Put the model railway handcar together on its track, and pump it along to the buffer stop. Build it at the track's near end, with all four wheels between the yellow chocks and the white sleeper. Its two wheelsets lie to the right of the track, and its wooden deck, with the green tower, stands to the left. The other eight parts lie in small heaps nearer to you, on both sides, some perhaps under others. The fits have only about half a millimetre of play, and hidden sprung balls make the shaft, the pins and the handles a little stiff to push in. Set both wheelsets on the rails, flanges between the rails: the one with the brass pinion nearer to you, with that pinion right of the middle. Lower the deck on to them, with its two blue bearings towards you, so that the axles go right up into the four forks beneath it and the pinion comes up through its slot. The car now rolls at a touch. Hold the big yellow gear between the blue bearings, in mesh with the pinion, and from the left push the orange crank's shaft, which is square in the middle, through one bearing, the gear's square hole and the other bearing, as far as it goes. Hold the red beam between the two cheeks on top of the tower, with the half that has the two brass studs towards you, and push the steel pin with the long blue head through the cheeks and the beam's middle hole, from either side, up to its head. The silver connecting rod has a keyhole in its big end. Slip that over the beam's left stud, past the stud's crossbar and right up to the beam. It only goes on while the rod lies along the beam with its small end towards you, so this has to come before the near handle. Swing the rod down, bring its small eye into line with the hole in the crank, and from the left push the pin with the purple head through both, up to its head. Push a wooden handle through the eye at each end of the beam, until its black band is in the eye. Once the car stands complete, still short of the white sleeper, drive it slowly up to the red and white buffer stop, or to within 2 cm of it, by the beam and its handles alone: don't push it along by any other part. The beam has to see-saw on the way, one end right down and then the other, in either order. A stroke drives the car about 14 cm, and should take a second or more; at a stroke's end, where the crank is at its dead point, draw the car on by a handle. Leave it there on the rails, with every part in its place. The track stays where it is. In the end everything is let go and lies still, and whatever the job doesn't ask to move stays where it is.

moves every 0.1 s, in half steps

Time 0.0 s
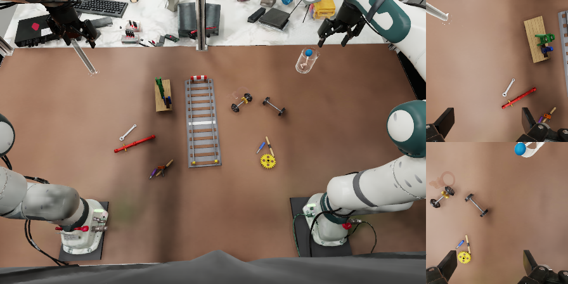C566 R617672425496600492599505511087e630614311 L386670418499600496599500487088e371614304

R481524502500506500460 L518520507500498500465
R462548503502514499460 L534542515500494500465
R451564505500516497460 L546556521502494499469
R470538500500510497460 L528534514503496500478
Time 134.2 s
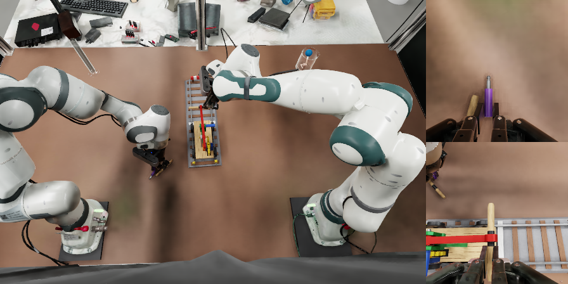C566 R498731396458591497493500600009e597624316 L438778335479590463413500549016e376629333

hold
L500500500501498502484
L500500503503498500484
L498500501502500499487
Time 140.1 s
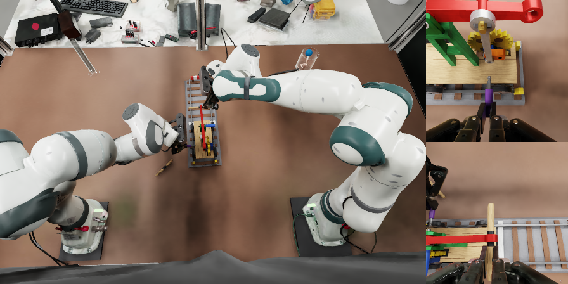C566 R498731396458591497493500600009e597624316 L476754357541591504509500400010e403620279

L516508501
L516508501
L516508501
L511504502
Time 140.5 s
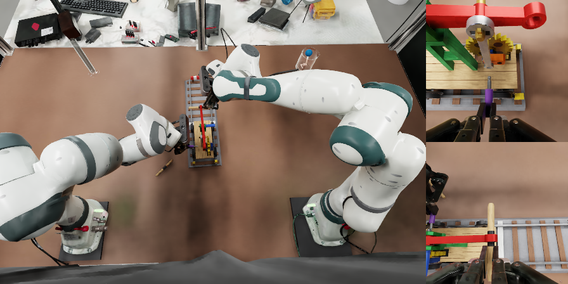C566 R498731396458591497493500600009e597624316 L478756357541591504509500400010e407621278

L504502502
hold
hold
hold
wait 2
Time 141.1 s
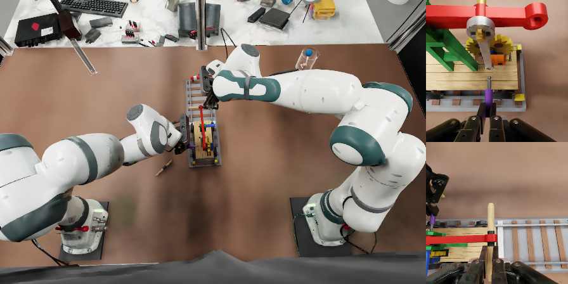C566 R498731396458591497493500600009e597624316 L478756357541591504509500400010e407622277

hold
hold
L506500501
L511502502
L514504502
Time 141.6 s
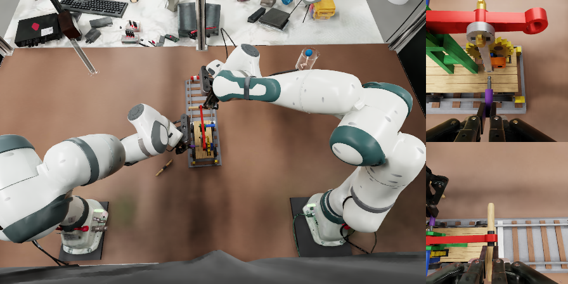C566 R498731396458591497493500600009e597624316 L480756357542591504508500400010e408622277

L513506500
L511502502
L511500502
L510502503
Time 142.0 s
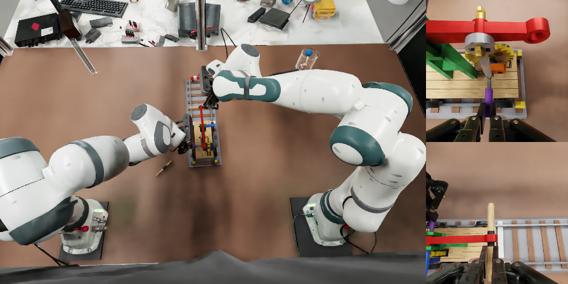C566 R498731396458591497493500600009e597624316 L482756357542591504508500400010e410624276

L508502501
L506502501
hold
L499502496
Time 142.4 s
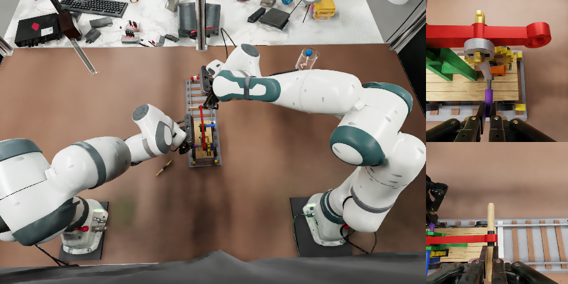C566 R498731396458591497493500600009e597624316 L483756357542591504508500400010e411624276

L501500492
L500500487
L500500487
L499498486
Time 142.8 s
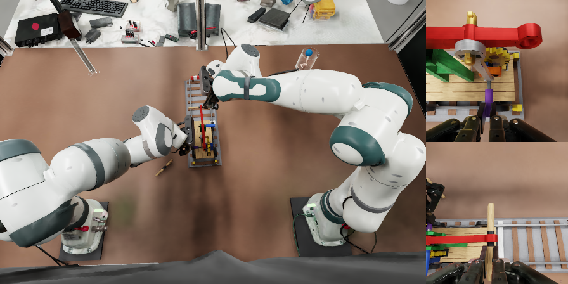C566 R498731396458591497493500600009e597624316 L483756355541591504508500400010e410624275

L499498488
L499498486
L499498488
L500498493
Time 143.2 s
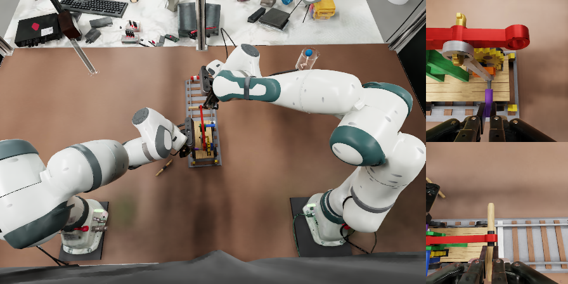C566 R498731396458591497493500600009e597624316 L484756353542591504509500400010e409623275

hold
hold
hold
L502500499
L506500501
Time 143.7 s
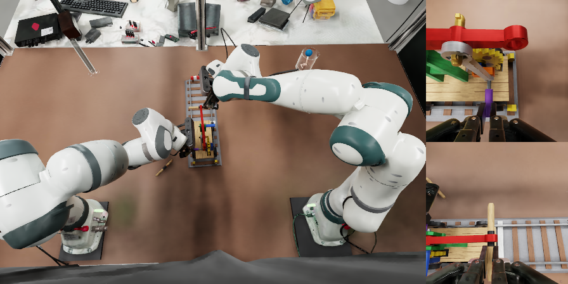C566 R498731396458591497493500600009e597624316 L484756353542591504509500400010e409623274

L508500501
L511500502
L511502502
L511502502
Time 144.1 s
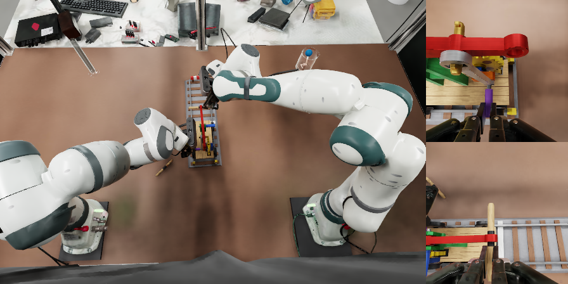C566 R498731396458591497493500600009e597624316 L485756353542591504509500400010e410624274

L511502502
L513500500
L510500500
L506502501
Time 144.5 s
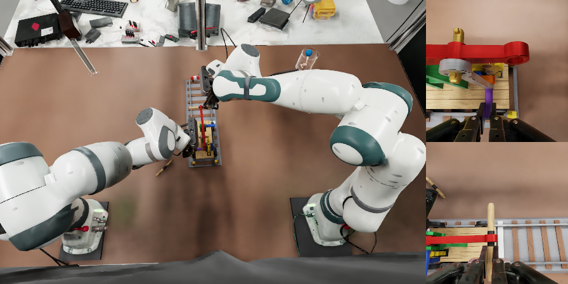C566 R498731396458591497493500600009e597624316 L487756353541591504509500400010e411624274

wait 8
L504500499
L504498499
L504498499
L504498499
L504498499
L504498499500500497514
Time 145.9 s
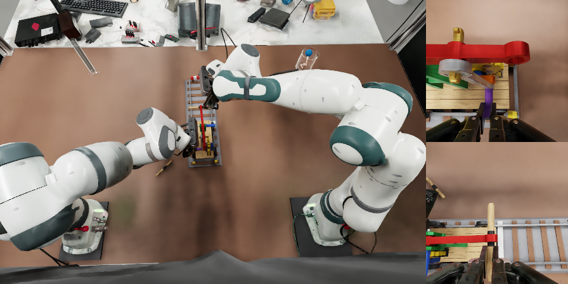C566 R498731396458591497493500600009e597624316 L487756353541591504509500400010e411625274

L504498499500500497514
L504498499500500497514
L493502500501498502505
L491502502
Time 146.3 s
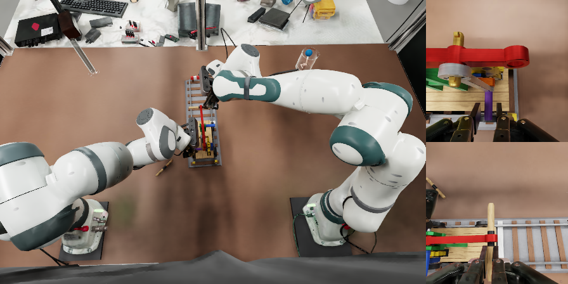C566 R498731396458591497493500600009e597624316 L488756353542591504509501400024e411625274

hold
hold
hold
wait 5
L479480499
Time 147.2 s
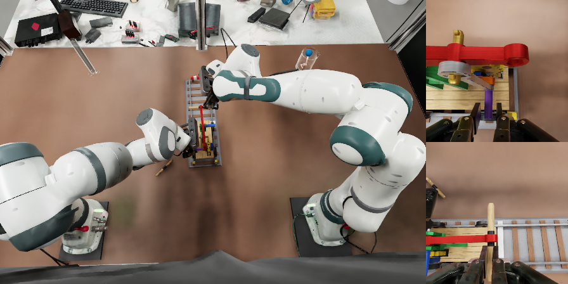C566 R498731396458591497493500600009e597624316 L487755353542591505509501400024e409623274

L456460495
L438452492
L443462491
L464480495498500501500
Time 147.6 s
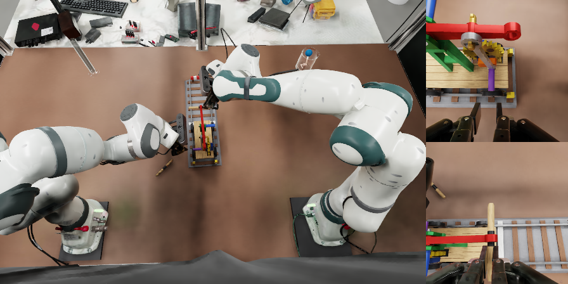C566 R498731396458591497493500600009e597624316 L477748353542591504509500400024e394616281

L466482488496492505500
L456482485495486506500
L450482478493478510508
L457490473491472512508
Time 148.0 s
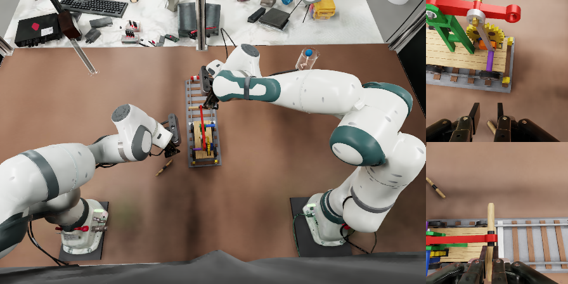C566 R498731396458591497493500600009e597624316 L467745349536593504522496403029e393618264

L458494474492470516506
L459494473492470516500
L458498471492468516500
L459498473492466516500
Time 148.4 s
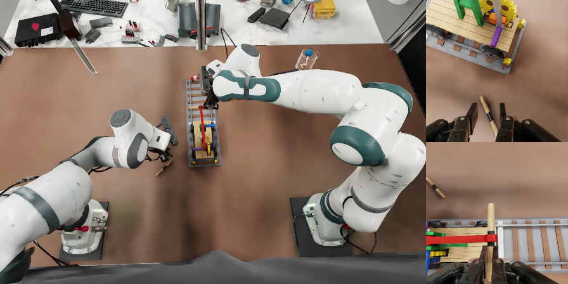C566 R498731396458591497493500600009e597624316 L458745343524597505545494411032e394624248

L461516475494468515500
L463530475496470515500
L467552480498474511500
L474558485500478510500
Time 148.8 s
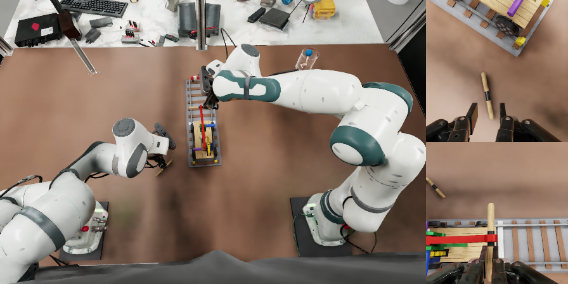C566 R498731396458591497493500600009e597624316 L450753338513599506563497422032e396628242

L482556489500482507500
L488548491499486506500
L494538495500490503500e522498519
L495532496500492503500
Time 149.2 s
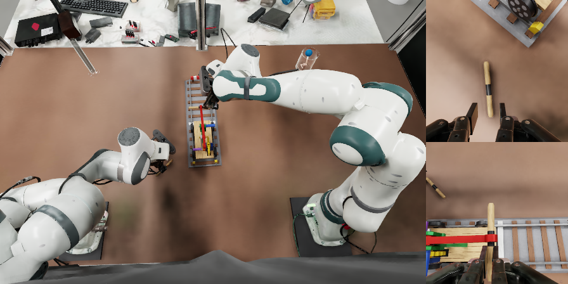C566 R498731396458591497493500600009e597624316 L447762336508599507570499429032e400629244

L496526498500492503500
L498520497
L502516499500496500500
L500514500
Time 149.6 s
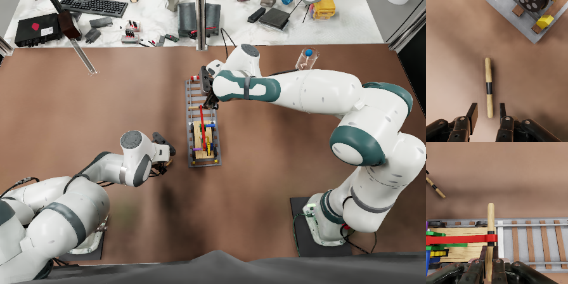C566 R498731396458591497493500600009e597624316 L446766335506600507573500431032e402629246

L497516500501496502500
L499514498
L499514498501496502500
L501508502
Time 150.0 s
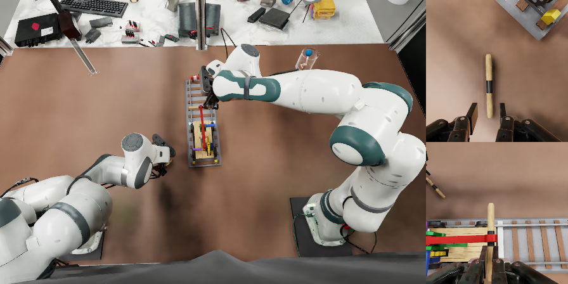C566 R498731396458591497493500600009e597624316 L445769334505600507574501433032e404630246

L501504504
L504500502
hold
hold
L502518503
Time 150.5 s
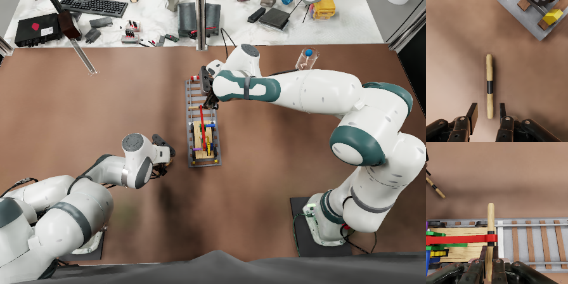C566 R498731396458591497493500600009e597624316 L445769334505600507575501433032e405630247

L504532505
L502528506
L504520505
L503518500
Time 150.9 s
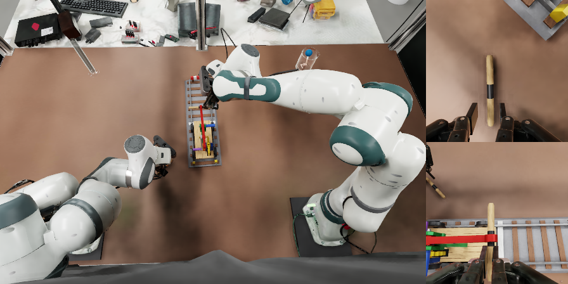C566 R498731396458591497493500600009e597624316 L445775335505600507575501433032e409632249

L503522500
L504512502
L502510503
L501514502
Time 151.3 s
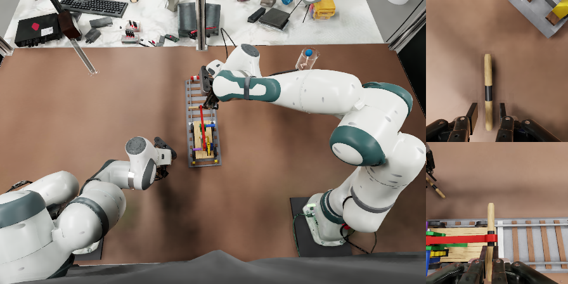C566 R498731396458591497493500600009e597624316 L445777335505600507575501433032e412633251

L502518503
L502510503
L502506503
L501504502
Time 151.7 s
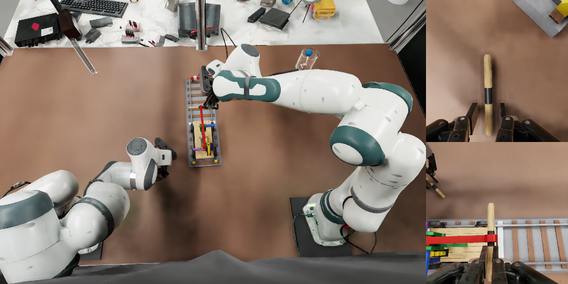C566 R498731396458591497493500600009e597624316 L445779335505600507575501433032e414634251

L501504502499500498468
L501502502500500500468
L503502500500500500472
L502502499500500500481
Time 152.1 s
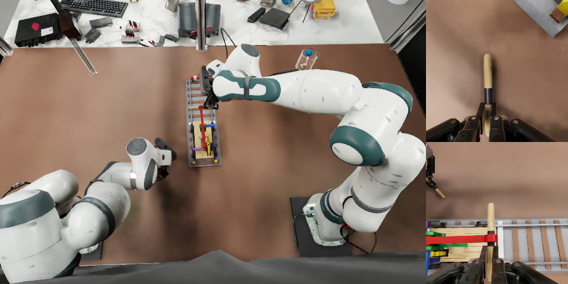C566 R498731396458591497493500600009e597624316 L445780335505600507574501433010e415634251

L501500502500500500490
L498500501500500500491
L500500500500500500491
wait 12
L504464502500502500491
L507426502500506500491
L512408503497514500491
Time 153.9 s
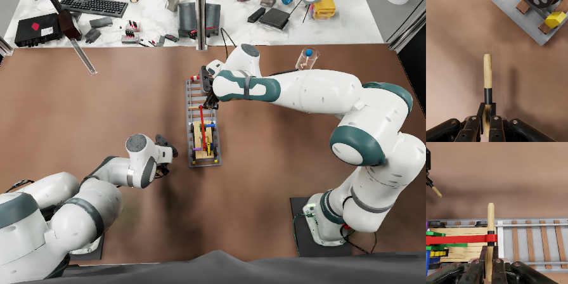C566 R498731396458591497493500600009e597624316 L448771336506600507572501431009e408631249

L512416503498522501491
L525426516500530503491
L533426517498536501491
L535430519498536501491
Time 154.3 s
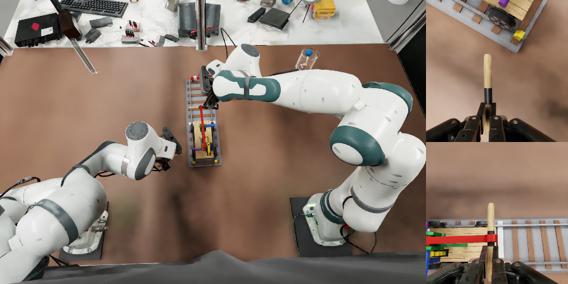C566 R498731396458591497493500600009e597624316 L454755338507600505554501416009e400627246

L530430523498536501491
L533430517498536501491
L535430519498536501491
L533432520498536501491
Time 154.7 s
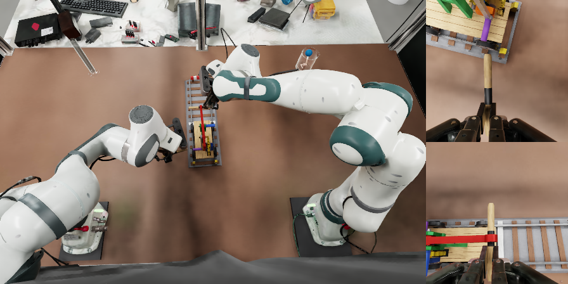C566 R498731396458591497493500600009e597624316 L461741342508600503530501405009e397625248

L535436519498536501491
L536456518500528500491
L534476515500518500491
L526492511500512500491e501484537
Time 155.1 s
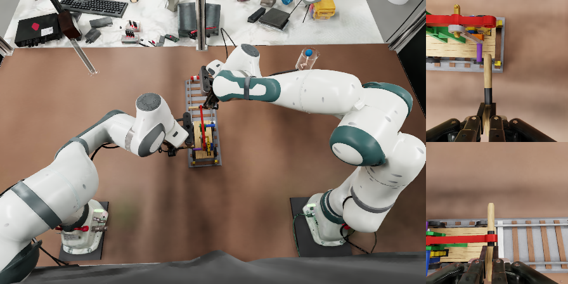C566 R498731396458591497493500600009e597624316 L468732344508600501513500401009e397623252

L520500510500508500491e501486534
L517506509
L516512508
L515508506
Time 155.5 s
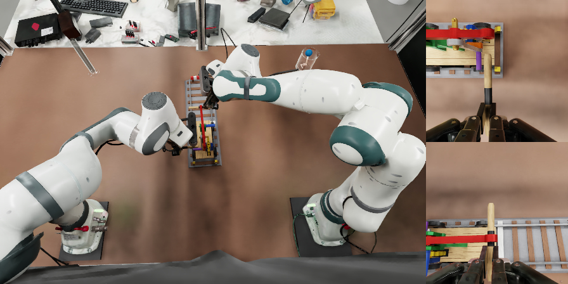C566 R498731396458591497493500600009e597624316 L473733345508600501509500400009e398622257

L514506505
L512508509
L513508508
L510506507
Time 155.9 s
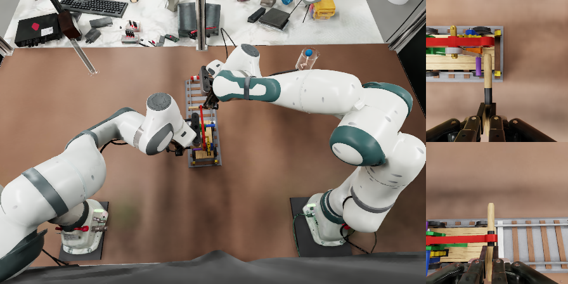C566 R498731396458591497493500600009e597624316 L475734345508600501509500400009e399622259

L504502505
L499502506
L499500506
L499500506
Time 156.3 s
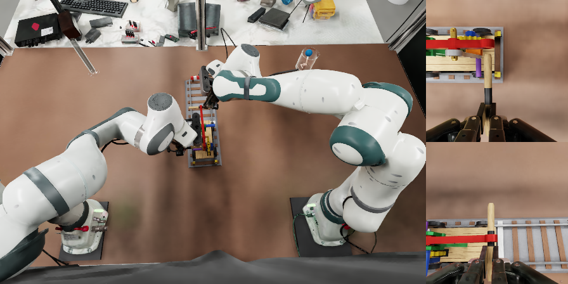C566 R498731396458591497493500600009e597624316 L476734345508600501509500400009e399622259

L498500504
hold
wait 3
L506500501500502500491
L513500500
